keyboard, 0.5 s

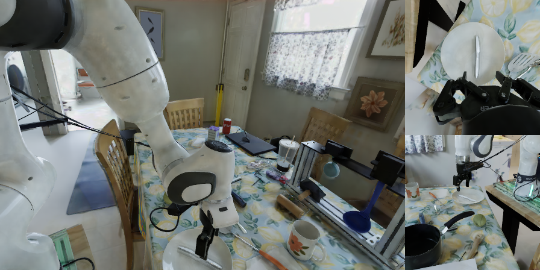R 58 549 419, 1 100 0, 43 -1 90, 86. Camera 626, 3 40 92, 100 -7 0

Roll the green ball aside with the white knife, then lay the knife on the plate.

> r17 z2
